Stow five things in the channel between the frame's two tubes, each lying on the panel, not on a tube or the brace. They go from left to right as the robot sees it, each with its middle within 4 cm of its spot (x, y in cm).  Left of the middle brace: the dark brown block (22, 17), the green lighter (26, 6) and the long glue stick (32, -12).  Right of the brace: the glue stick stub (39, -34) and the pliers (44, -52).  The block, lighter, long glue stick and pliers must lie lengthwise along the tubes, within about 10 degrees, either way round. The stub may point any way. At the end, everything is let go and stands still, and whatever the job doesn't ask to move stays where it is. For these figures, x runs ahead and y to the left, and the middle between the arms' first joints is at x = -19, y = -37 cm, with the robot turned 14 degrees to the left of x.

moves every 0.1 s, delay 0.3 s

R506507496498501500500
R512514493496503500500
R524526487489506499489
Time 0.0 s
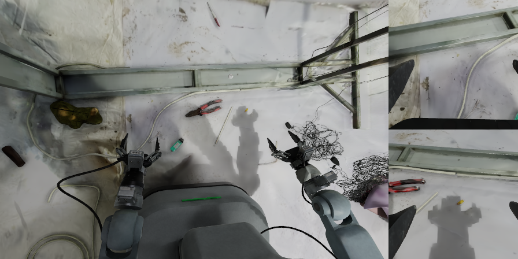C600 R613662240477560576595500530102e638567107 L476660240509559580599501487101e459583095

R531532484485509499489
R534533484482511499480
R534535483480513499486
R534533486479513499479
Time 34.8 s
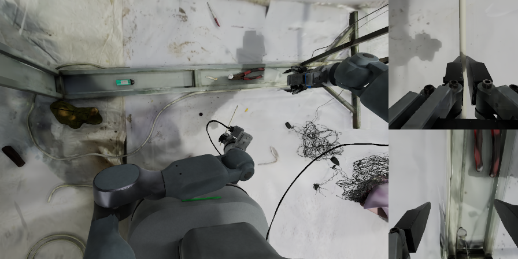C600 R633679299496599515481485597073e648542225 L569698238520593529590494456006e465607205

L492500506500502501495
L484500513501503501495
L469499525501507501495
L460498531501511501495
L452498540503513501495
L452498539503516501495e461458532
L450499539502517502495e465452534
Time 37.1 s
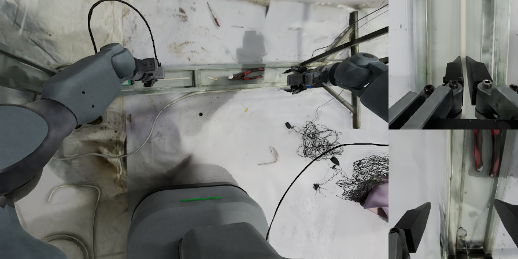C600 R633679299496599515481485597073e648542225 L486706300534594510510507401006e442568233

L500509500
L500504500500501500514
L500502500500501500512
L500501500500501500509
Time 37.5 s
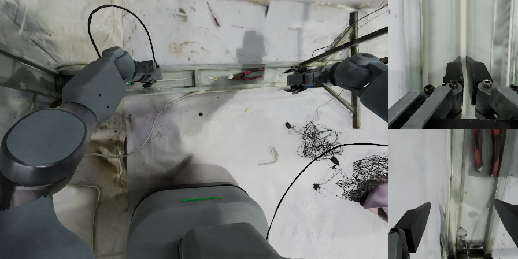C600 R633679299496599515481485597073e648542225 L484712301533594510510507401006e448575233

L501501499
L501501498
L501501498
L501501499
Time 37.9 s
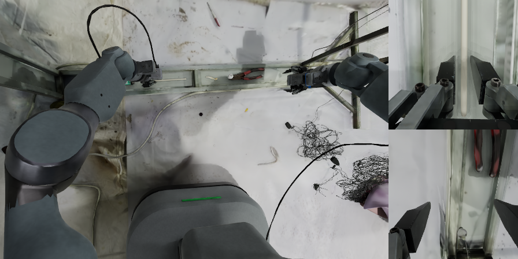C600 R633679299496599515481485597073e648542225 L484713301533594510510507401016e449576233

hold
hold
hold
hold
L500490500
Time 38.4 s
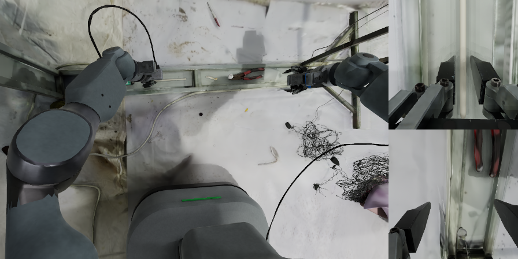C600 R633679299496599515481485597073e648542225 L484713301533594510509507401016e448574233

L500480499
L492465497501501501500
L487457491501502501500
L471467481501505502500
L459480471501508503500
L447492465501509505506e459482476
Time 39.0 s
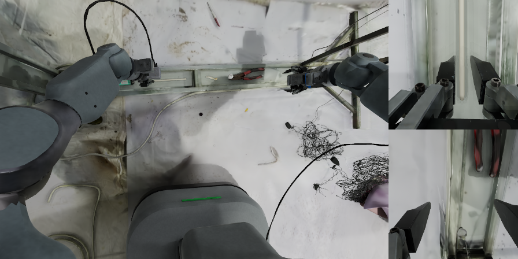C600 R633679299496599515481485597073e648542225 L479701300531595510509508401016e438566231

L445497466502509505506e463486474
L449499466502509504508
L446499466502511506505
L444499467502511507507
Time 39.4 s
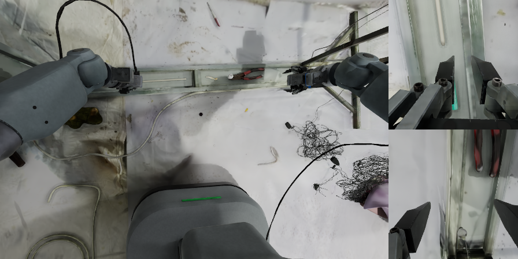C600 R633679299496599515481485597073e648542225 L459696287525596509495511401021e422555224

L445499468502511507505
L445499467502512507507e476490472
L444499467503512507505e477492470
L445500468503512507508
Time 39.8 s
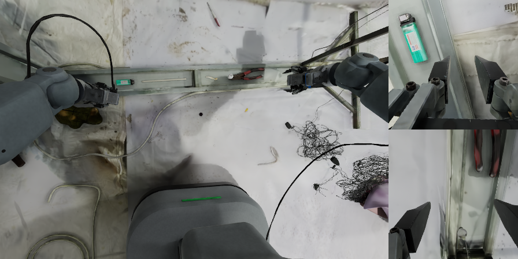C600 R633679299496599515481485597073e648542225 L435697273517598508477512403029e411549214

L446500467502513508506
L444499468503512508508
L444500467503512507505
L443500466502512507508
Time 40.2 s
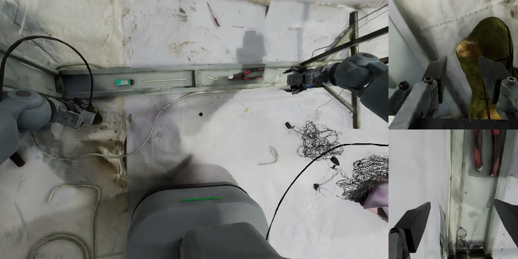C600 R633679299496599515481485597073e648542225 L411697260507599510457512410037e403545204

L442500468502512508505e487497470
L440499468503511508507e488499470
L441500468503510507505
L440500467502510507507
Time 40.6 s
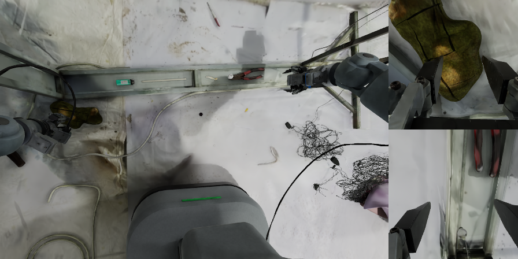C600 R633679299496599515481485597073e648542225 L388696246497599513439509421046e398542194

L438500465502510507505
L437500465502509507506
L436500465502508507500
L439499467501507506500
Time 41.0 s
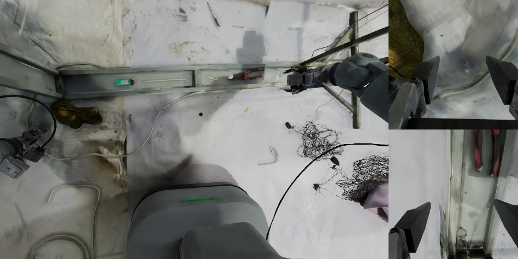C600 R633679299496599515481485597073e648542225 L365697233491598518426506433053e396542186

L440499467501506506500e501515494
L455499478501504505500e501515495
L468499485500502503500
L486500497
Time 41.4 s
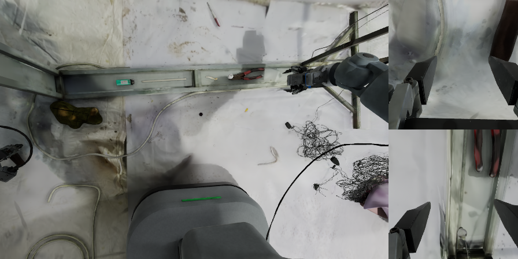C600 R633679299496599515481485597073e648542225 L343697219486597522419502441057e395545183

L494500500
hold
L502500503
L501499502
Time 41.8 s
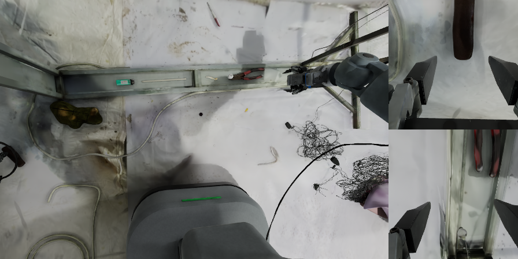C600 R633679299496599515481485597073e648542225 L334697215483596522418499443057e396549183

L501499502
hold
hold
hold
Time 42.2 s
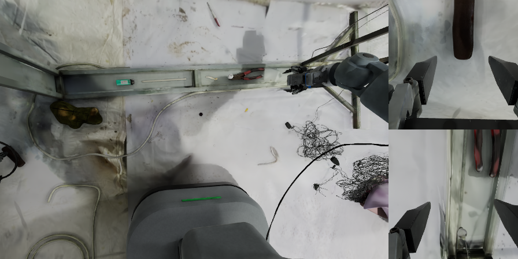C600 R633679299496599515481485597073e648542225 L335697215484596522418499443057e396549183

hold
L501510497501499500500
L502520494
L503530491499498500500
L500533492500497501500
L499527494
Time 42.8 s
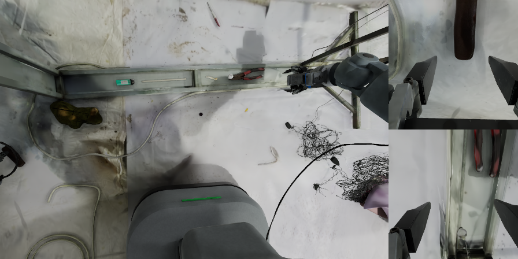C600 R633679299496599515481485597073e648542225 L336700215484596523419501442057e397553184

L497519495
L495510499
L498507499
L498503500499500500460
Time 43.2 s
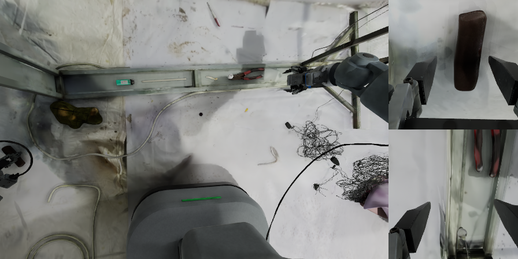C600 R633679299496599515481485597073e648542225 L336711213483596523421500439057e401564186

L499502500499500500460
L499501502500501500467
L500502500500501500485
L501501500500500500485
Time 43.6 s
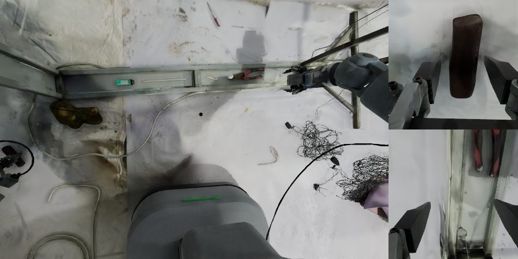C600 R633679299496599515481485597073e648542225 L336713212483596522420500439029e403568186

L501501500500500500485
L501493500
L501485500
L499471500
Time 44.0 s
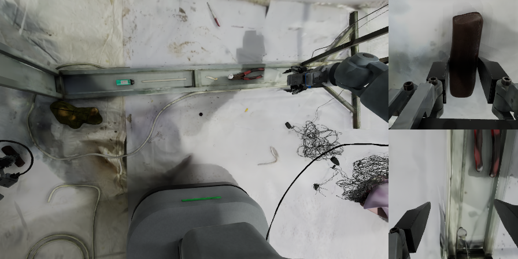C600 R633679299496599515481485597073e648542225 L336713212483596522420500440029e402567185

L501464499
L503470501
L505479502
L505490502e495487489
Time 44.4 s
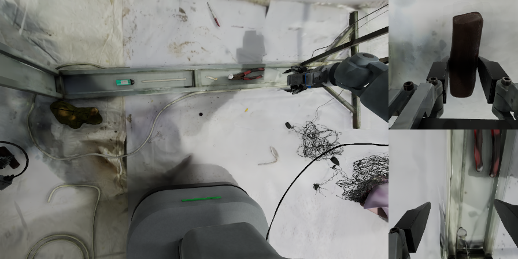C600 R633679299496599515481485597073e648542225 L335702212482596522420499440029e399557184

L501497499e497495492
hold
hold
hold
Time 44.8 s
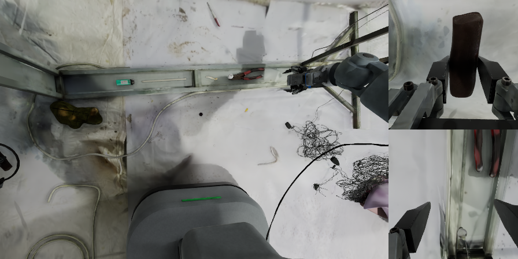C600 R633679299496599515481485597073e648542225 L336697213483596523420500440029e395548180

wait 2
L509499506500498501490
L518499513500497501490
L540500530502493498490
L551500539502490498490
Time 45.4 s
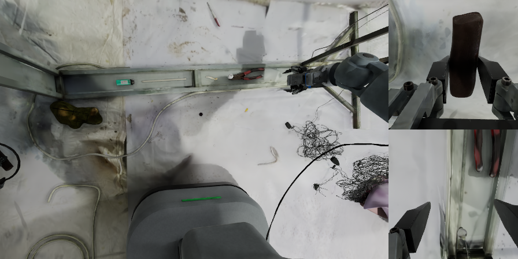C600 R633679299496599515481485597073e648542225 L336697212481596521421498439029e395547180

L561499545503487498490
L563499546503485498490
L564499544502484497490
L564500546502483497490
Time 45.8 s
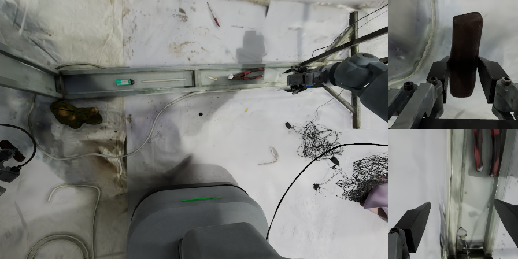C600 R633679299496599515481485597073e648542225 L352697225478596519431499428029e394544180

L562499546503483498490e506513517
L560499544503483499490e508517519
L560500542502481498490
L559500544502481498490
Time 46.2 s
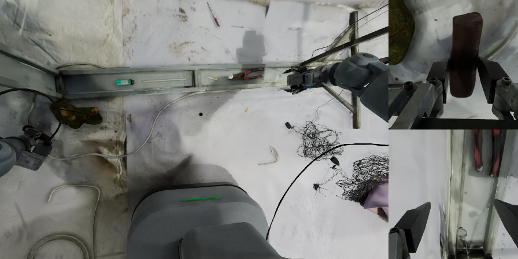C600 R633679299496599515481485597073e648542225 L374696242475595516452502412029e396546186

L553499550502482498490
L547499553502483499490
L540497558502483500490
L537498559502484500490e534527537
